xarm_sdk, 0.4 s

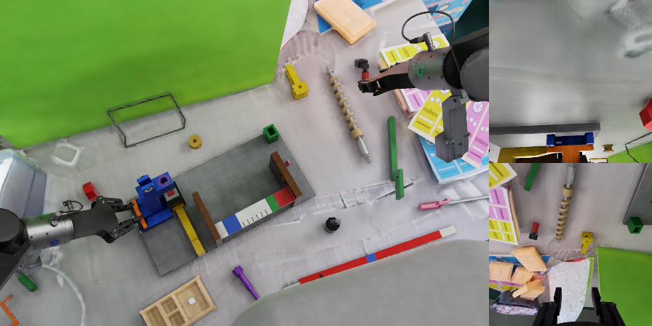R 422 -284 245, 50 8 -86, -16 99 0, 38. L 381 214 58, 11 -71 -69, 99 15 1, 24. Camera 117 64 928, 32 -11 -94, -32 -95 0
right.set_servo_cartesian([421.8, -284.3, 244.5, -180.0, 30.7, -170.8])
right.set_gripper_position(460)
left.set_servo_cartesian([381.1, 214.1, 58.5, 179.4, 46.2, 98.0])
left.set_gripper_position(289)

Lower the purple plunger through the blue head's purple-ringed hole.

right.set_servo_cartesian([419.8, -283.7, 243.1, -180.1, 30.5, -171.0])
right.set_gripper_position(462)
left.set_servo_cartesian([381.1, 214.2, 58.4, 179.4, 46.2, 97.5])
left.set_gripper_position(405)
